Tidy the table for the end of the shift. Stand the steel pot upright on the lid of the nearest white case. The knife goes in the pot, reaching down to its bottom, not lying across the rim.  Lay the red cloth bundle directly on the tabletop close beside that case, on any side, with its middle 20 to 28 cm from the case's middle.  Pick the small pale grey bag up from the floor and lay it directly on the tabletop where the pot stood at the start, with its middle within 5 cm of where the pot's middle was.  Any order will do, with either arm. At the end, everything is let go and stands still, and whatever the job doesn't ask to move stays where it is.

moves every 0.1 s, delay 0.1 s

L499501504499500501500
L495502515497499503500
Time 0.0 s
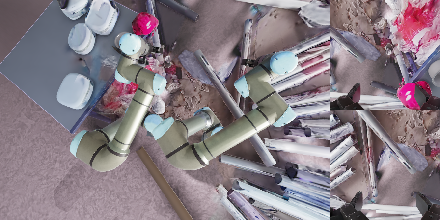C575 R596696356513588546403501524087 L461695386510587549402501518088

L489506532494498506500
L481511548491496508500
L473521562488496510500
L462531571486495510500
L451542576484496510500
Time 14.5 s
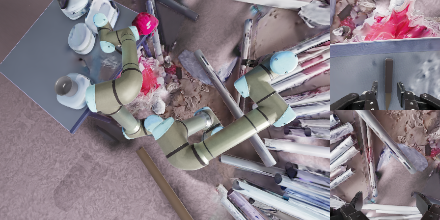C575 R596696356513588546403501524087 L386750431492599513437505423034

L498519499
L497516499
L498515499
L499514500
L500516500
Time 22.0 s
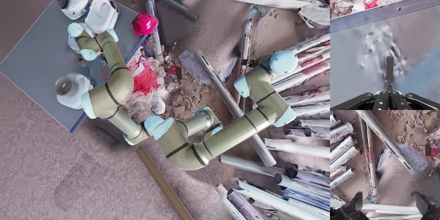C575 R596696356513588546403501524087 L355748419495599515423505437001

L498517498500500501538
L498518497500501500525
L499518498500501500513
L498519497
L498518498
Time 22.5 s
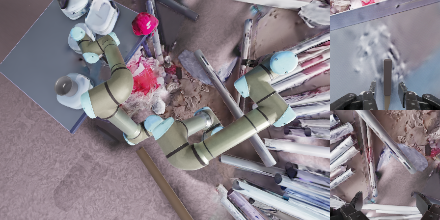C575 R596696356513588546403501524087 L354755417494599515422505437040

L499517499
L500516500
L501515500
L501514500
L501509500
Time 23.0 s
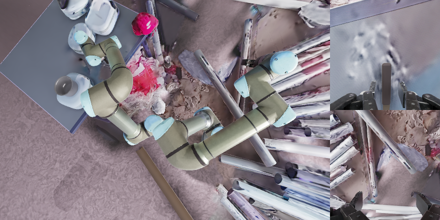C575 R596696356513588546403501524087 L354761417494599515422505437040

L501509501
L501508501
L501508501500500500461
L501504501500500500461
L501502501500500500463
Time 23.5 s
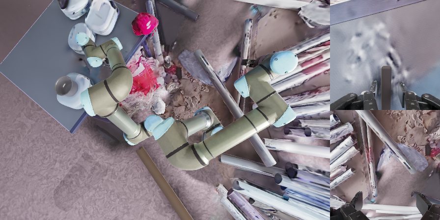C575 R596696356513588546403501524087 L354764417494599515422505437030

L501502501500500500478
L501502501500500500484
L501502501500500499484
L501502500500500499484
hold
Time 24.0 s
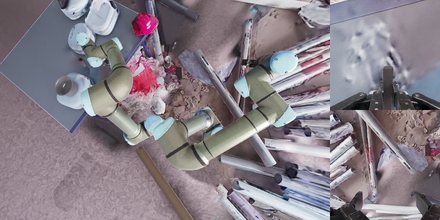C575 R596696356513588546403501524087 L354764417494599515423505437016

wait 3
L500496499
L500489499
L499484499
L498480500
L498481500
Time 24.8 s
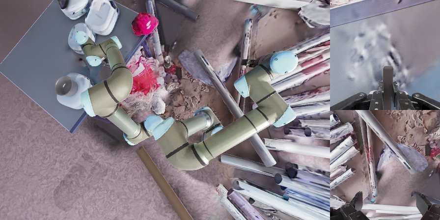C575 R596696356513588546403501524087 L355761417495599515423505437016

L498487500
L498493500
L499498499
L499498500
hold
hold
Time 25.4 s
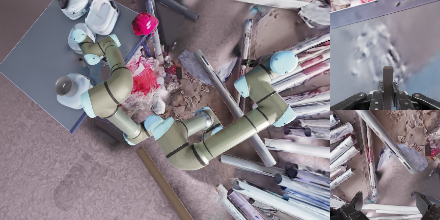C575 R596696356513588546403501524087 L354757417494599515423505437016

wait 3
L497498497499501500490
L488492490498502500490
L475483479496503500490
L463474466493504500490
L455466453491506499490
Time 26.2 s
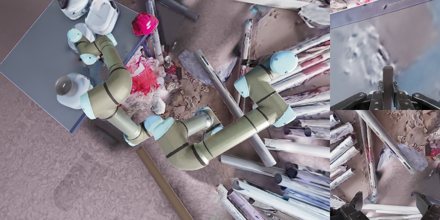C575 R596696356513588546403501524087 L349753412495599512421504439016

L452460441490508498490
L452456431490508497490
L455452423490508495490
L461449418490508494490
L469449416491509493490
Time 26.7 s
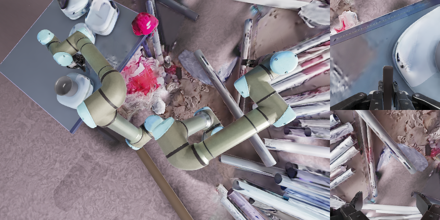C575 R596696356513588546403501524087 L329734384501600498414499448016

L478452418492509493490
L485456424494508493490
L491462435496506493490
L496472450497504494490
L498483468498503496490
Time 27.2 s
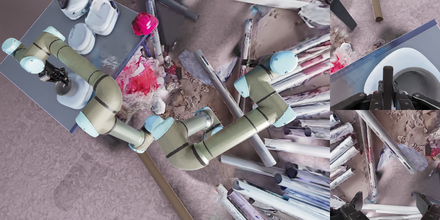C575 R596696356513588546403501524087 L321713350510599487409504459016

L500494486
L499499496
hold
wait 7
L495506500497500499490
L483521501491500497490
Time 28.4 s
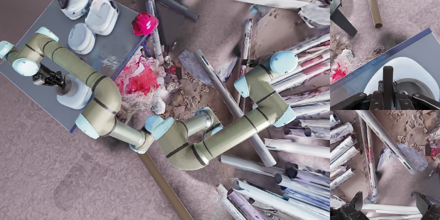C575 R596696356513588546403501524087 L320710344513598485408506461016

L469539501484500493490
L463551501480501491490
L465551500480502491490
L476538499485502494490
L489519501493501497490
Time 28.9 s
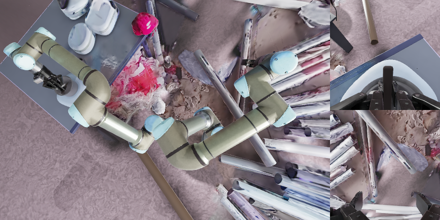C575 R596696356513588546403501524087 L307728343523590462408506460016

L498505502
L501500502
hold
hold
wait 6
L500500501500500501521
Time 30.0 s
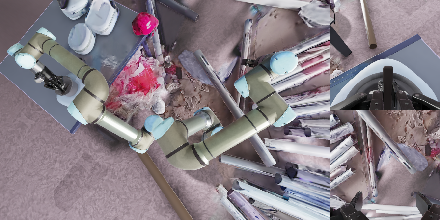C575 R596696356513588546403501524087 L306731343524588458408506460016

L500500501499500501521
L500494501499500501532
L499488500500500500523
L499488500500500500511
L499489500500500500540
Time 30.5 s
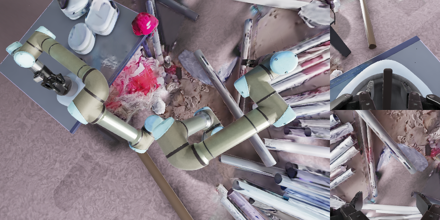C575 R596696356513588546403501524087 L306728344523588458408505461048

L499488499500500500539
L498489500500500500538
L498489499500500500525
L498488499500500500513
L499491499
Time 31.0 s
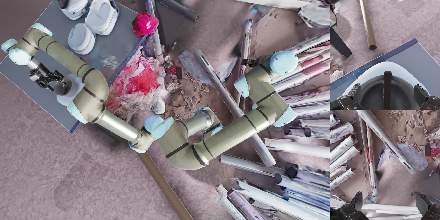C575 R596696356513588546403501524087 L305722344523588458408505461087

L499497499
L499502499
hold
hold
L499501499
L499501499
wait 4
L501501509500501500500
L507504535503505502500
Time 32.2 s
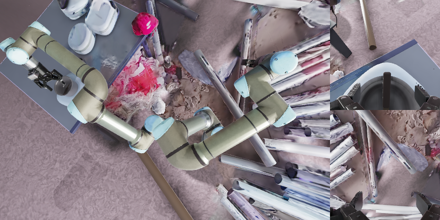C575 R596696356513588546403501524087 L305721344523588458408505461087

L517508575507512504500
L533512615511519506500
L553512643514524507500
L542508599510516504500
L558507608512519504500
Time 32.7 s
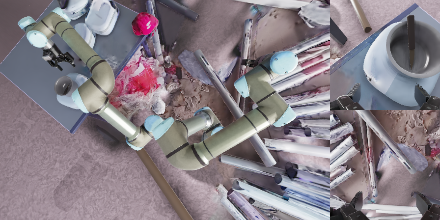C575 R596696356513588546403501524087 L317725384507594467401502483087

L581506625515523504500
L576506613513521504500
L592503607514522502500
L615502610516525501500
L606501597515523501500
